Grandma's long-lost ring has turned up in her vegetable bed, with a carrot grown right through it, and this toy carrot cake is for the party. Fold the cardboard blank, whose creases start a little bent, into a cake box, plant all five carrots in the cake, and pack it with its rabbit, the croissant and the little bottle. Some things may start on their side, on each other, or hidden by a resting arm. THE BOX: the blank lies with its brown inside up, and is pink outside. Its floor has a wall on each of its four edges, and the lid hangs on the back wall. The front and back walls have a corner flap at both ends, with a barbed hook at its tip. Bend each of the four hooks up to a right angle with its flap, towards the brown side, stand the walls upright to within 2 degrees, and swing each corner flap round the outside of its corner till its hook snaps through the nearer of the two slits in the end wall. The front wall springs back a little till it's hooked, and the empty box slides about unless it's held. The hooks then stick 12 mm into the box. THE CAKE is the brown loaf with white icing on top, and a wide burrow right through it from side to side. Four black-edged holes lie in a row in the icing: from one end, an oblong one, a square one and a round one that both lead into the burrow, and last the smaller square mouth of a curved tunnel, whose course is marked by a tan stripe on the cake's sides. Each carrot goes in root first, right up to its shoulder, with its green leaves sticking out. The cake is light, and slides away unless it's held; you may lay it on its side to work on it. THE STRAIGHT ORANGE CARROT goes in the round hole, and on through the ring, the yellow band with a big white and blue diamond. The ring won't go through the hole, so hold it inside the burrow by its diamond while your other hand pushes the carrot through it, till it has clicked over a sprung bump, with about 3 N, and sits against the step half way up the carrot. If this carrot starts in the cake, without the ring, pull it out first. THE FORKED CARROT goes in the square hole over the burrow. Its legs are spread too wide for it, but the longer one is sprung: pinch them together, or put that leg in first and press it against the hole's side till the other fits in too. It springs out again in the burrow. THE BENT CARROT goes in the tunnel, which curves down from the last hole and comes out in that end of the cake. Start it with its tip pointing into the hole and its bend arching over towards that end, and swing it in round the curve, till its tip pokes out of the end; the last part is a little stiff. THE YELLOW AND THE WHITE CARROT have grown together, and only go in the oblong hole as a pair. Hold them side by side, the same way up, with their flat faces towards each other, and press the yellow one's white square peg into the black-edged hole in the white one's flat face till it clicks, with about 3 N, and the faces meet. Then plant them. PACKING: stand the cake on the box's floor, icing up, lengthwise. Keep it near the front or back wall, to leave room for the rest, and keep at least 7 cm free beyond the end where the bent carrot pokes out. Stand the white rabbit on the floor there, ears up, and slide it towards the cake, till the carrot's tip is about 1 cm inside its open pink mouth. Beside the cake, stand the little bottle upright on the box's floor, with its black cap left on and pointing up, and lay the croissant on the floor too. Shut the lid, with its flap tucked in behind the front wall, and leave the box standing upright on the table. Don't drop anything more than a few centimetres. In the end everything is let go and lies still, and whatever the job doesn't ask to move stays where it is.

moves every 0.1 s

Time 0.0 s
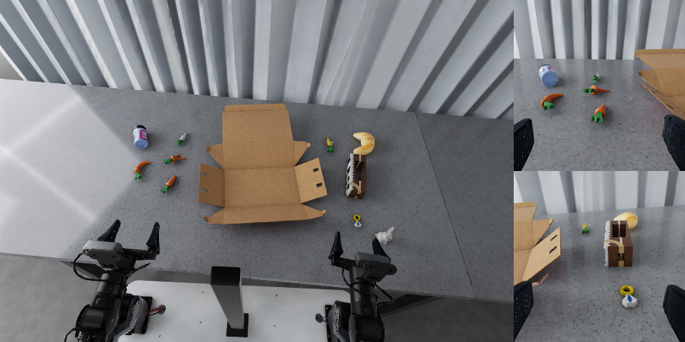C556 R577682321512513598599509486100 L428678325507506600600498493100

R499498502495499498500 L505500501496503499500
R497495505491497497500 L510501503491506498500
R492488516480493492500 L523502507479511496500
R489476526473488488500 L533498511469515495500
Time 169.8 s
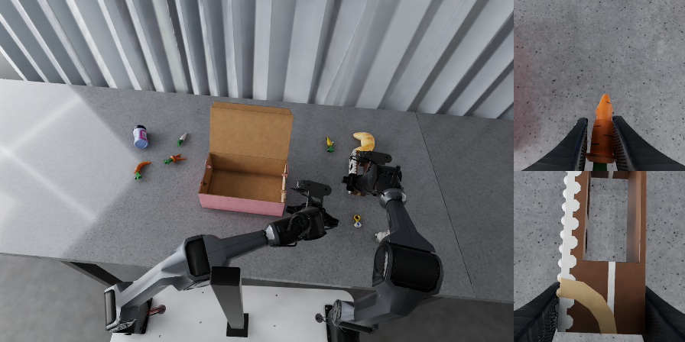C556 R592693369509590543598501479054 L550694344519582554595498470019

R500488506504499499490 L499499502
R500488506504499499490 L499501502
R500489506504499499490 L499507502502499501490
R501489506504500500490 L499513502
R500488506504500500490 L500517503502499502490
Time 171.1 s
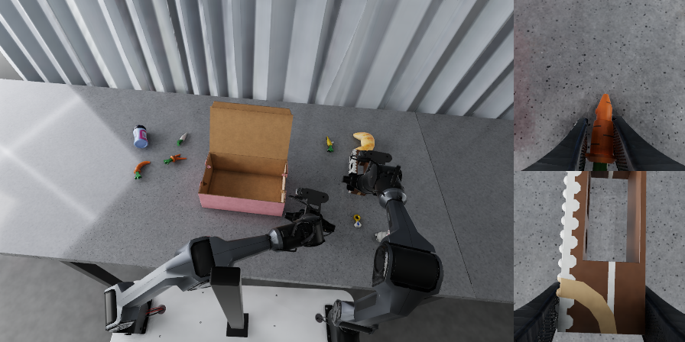C556 R592693369509589544598500480054 L549705345515582555596501473020

R499489505504499499490 L499505502501500501516
R499489505504500499490 L499505501501500501512
R500490505504500500490 L499505501
R501490505504500499490 L499505501
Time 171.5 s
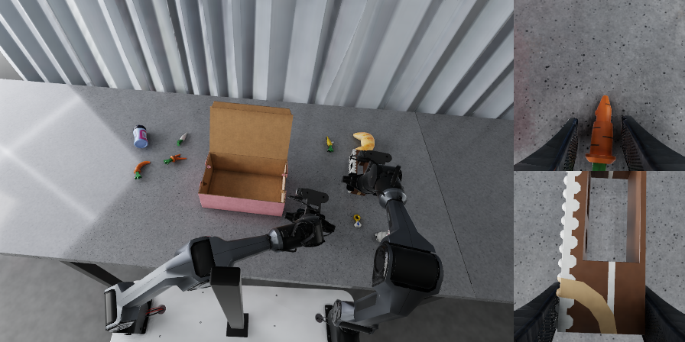C556 R591693369509589544598501480054 L550705345515582555596500473033

R501489505504500499490 L498505501
R500490505504500500490 L498505501
R501490505504500499490 L498504501
R500489505504500499490 L499503501
R500489505504500499490 L499503502
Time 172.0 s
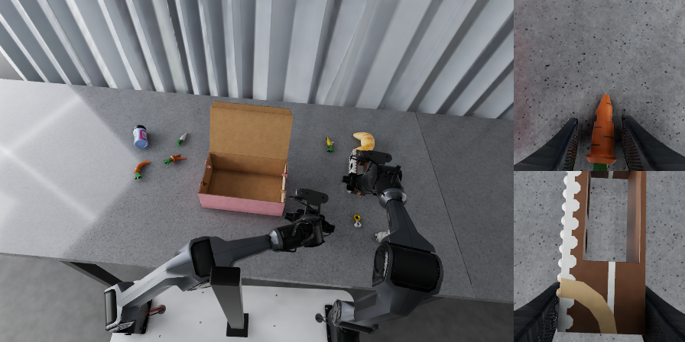C556 R591693369509589544598501479054 L549705345515582555596501473033

R501490505504500499490 L499503502
R501490505504500499490 L499503501
R500490505504500499490 L499503501
R500489505504499499490 L499503501
R500489505504499499490 L499502502
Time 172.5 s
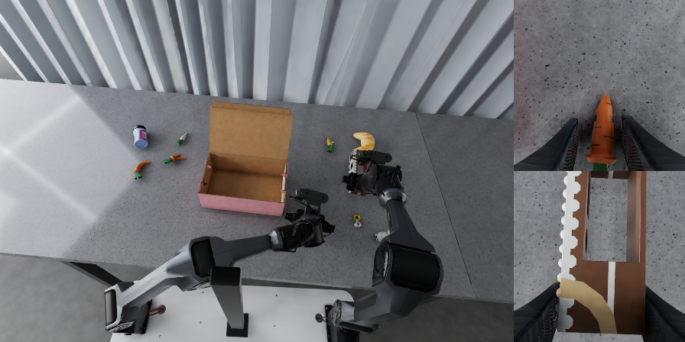C556 R592693369509589544598500479054 L549705345515582555596501473033

R501490505504499499490 L499502502
R500490505504500500490 L499503501
R500490505504500500490 L499503501
R500489505504499499490 L499502501
R500490505504499499490 L499502502
R500490505504499500490 L499503502
R500489505504500500490 L499503501
R500489505504500499490 L499503501
R499490505504500499490 L499502502
R500490505504499500490 L499503502
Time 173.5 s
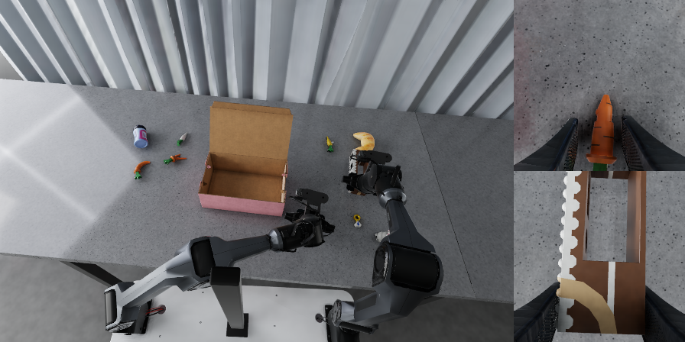C556 R592693369509589544598500479054 L549705345515582555596501473033

R501489505504500500490 L499503501
R500489505504500499490 L499502501
R499490505504500499490 L499503502
R500490505504500499490 L499503502
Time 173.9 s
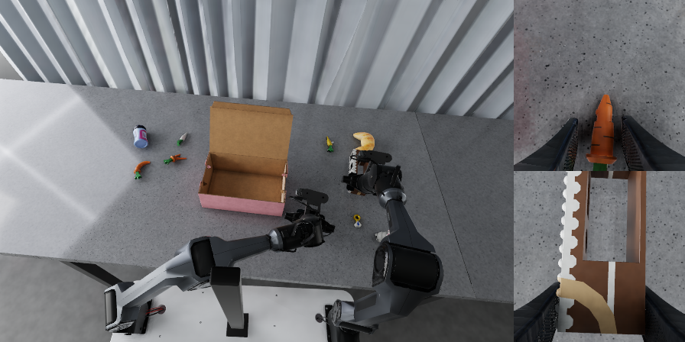C556 R592692369509589544598500479054 L549705345515582555596501473033

R501490505504499499490 L499503501
R500490505504499499490 L499502501
R500490505504499499490 L499502501
R500489505504500500490 L499503502
R501490505504500500490 L498494499
R500490505504499499490 L498485497502501500500
R500489505504499499490 L497470494502503498500
R499489505504499500490 L496456492503504496500
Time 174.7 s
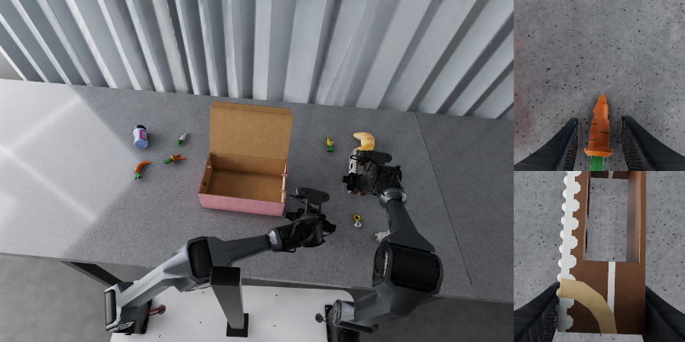C556 R592692369509589544598500479054 L550700344518581556596499471033

R500490505504499500490 L491449503507507495540
R500490505504499499490 L487449513510510494540
R500490505504500499490 L480453531515514498539
R500489505504500500490 L472455549520516502520
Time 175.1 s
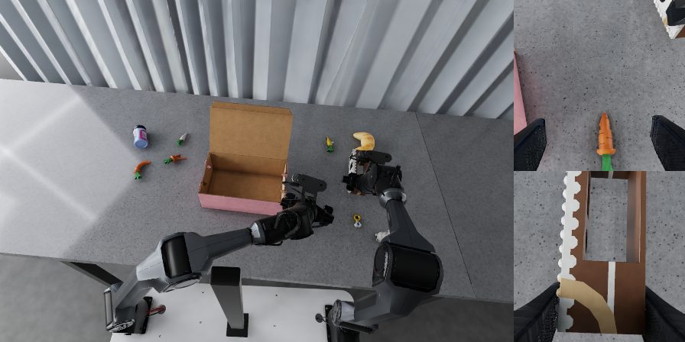C556 R591693369509589544598500480054 L544681350531572562591497458087

R500490505504500500490 L465456556524518506507
R500490505504500499490 L461456555526519508500
R499477504504500499490 L458455548528520510500
R499465503504500499490 L456454542529521511500
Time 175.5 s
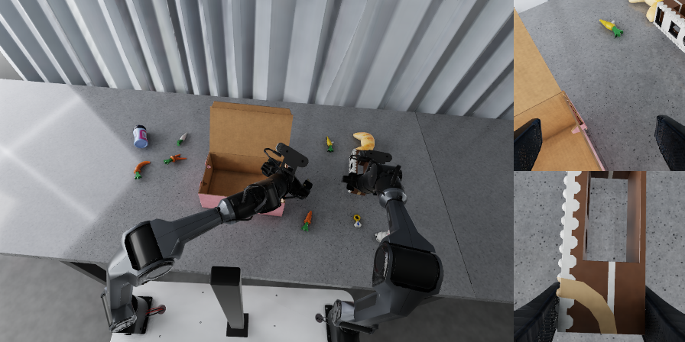C556 R591691369509589544598501479054 L531668366538559572581516444087

R491452489508498499490 L452456533532523514500
R482445476512496498490 L449457527534524516500
R474447462515493498490 L447462515536524519500
R470453454516492498490 L446465506537525520500
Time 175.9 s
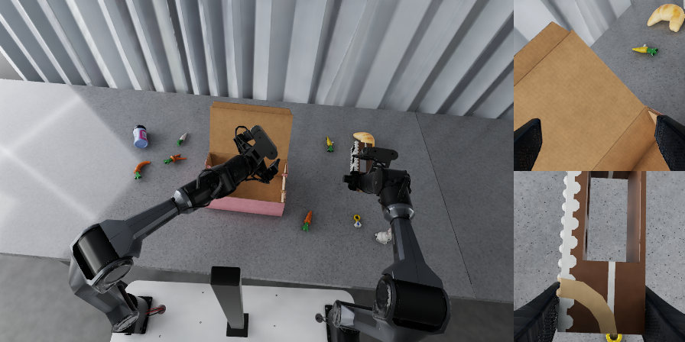C556 R586675360509583555599500484054 L510654375548539579559552438087

R464464456514487498490 L449477491538523521500
R473478474510490499490 L471487491526516514500
R485489492505494500490 L493496495512509504500
R494496503503498500490 L507501500503505499500
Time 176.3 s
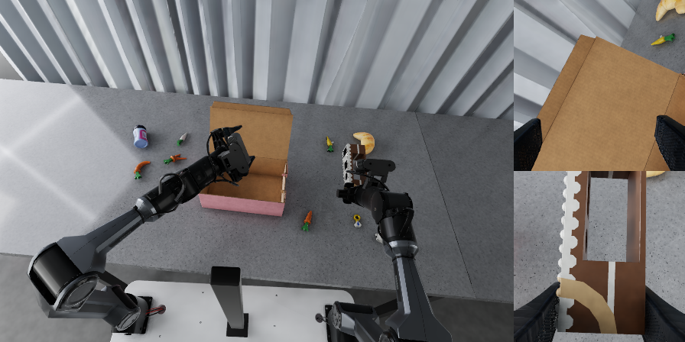C556 R577668350504578562600500493054 L498647373555525579539577449087

R498498505 L509505502500503497500
R499497506 L509506502498503496500
R499496507 L509506503498502496500
R499496507 L509506503498502496500
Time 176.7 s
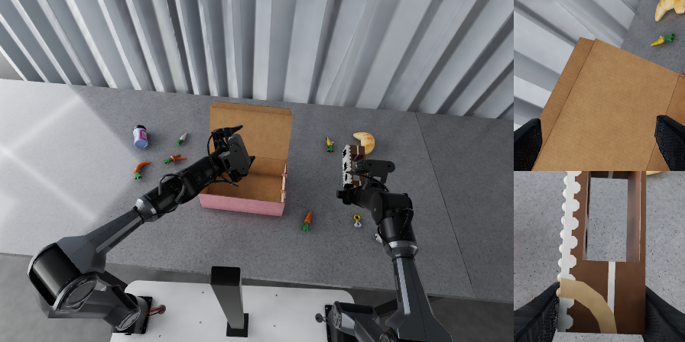C556 R577669350504579562600500493054 L498647373556525579537578450087

R499495507 L509506503498502495500
R500495507 L509506503498502495500
R500496507 L508506503498502495500
R500495507 L508506503497502495500
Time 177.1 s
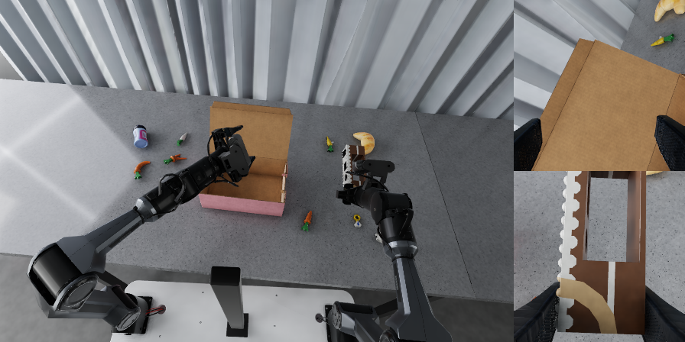C556 R577669350504579562600500493054 L498647373556524579537578450087

R499495507 L508506503497502495500
R499496507 L508506503497501495500
R499495507 L508506503497501495500
R500496507 L508506503497502496500
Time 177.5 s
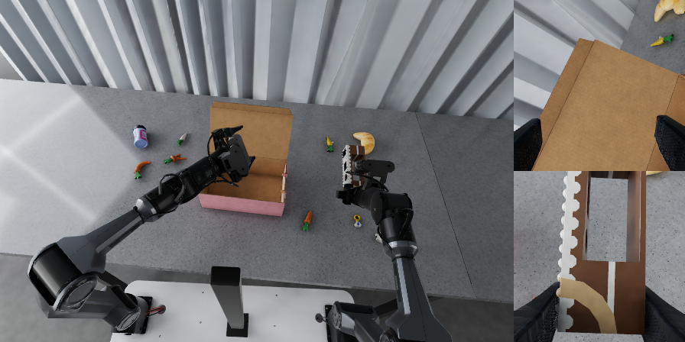C556 R577669350504579562600500493054 L498647373556524579537578450087

R500496507 L508506503497502496500
R500495507 L508506504497502495500
R499495507 L508505503497502495500
R499495507 L508506503497502495500
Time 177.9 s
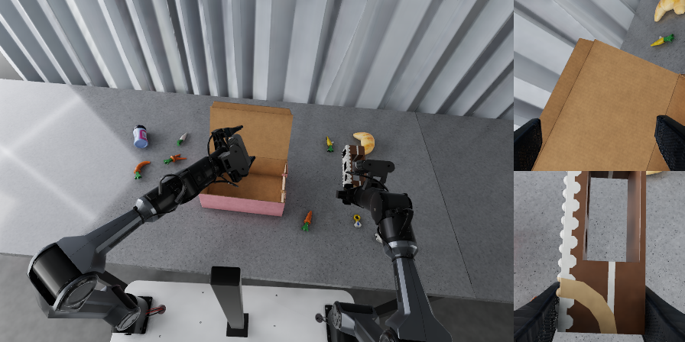C556 R577669350504579562600500493054 L498647373556524579537578450087

R499495507 L508506503497502496500
R500495507 L508506503497502496500
R500495507 L508506503497502495500
R500495507 L508506503497502495500
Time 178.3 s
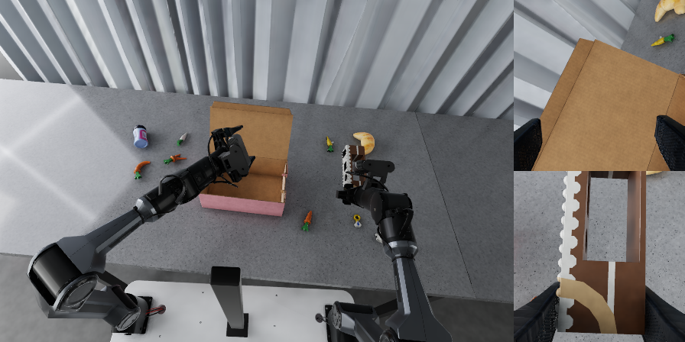C556 R577669350504579562600500493054 L498647373556524579537578450087

R499495507 L508506503497502495500
R499495507 L508506503497501496500
R499496507 L508506503497501496500
R491496507502495500490 L502509501501504499500
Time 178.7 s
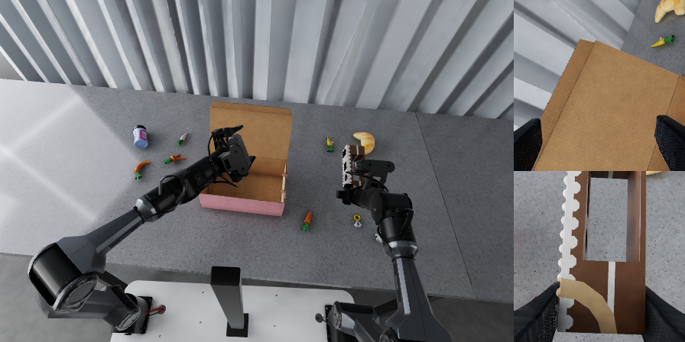C556 R577669350504579562600500494054 L498647373556524579537578450087

R482495508502491500490 L497511500504506502500
R460495507502481500490 L485518488514512510500
R441496505501474500490 L476525478522518516500
R427496500501468499490 L472531463527522518500
